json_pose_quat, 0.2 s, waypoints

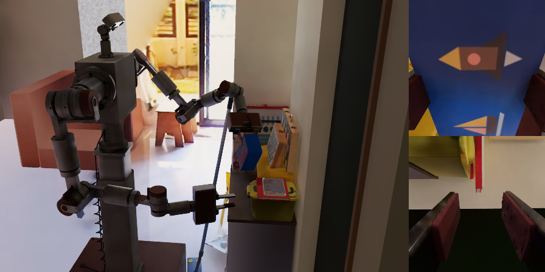R 567 -260 140, 93 37 0, -1 0 100, 34. L 627 -5 291, 20 -78 -60, -95 -31 9, 58. Camera 617 -1711 945, -10 93 -34, 99 11 0
{"right": {"position": [0.567, -0.260, 0.140], "rotation": [0.397, 0.394, 0.585, 0.587], "gripper": 0.034}, "left": {"position": [0.627, -0.005, 0.291], "rotation": [0.295, 0.735, -0.508, 0.340], "gripper": 0.058}}

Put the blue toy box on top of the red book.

{"right": {"rotation": [0.401, 0.393, 0.586, 0.584]}, "left": {"position": [0.641, -0.037, 0.289], "rotation": [0.321, 0.713, -0.484, 0.393], "gripper": 0.017}}
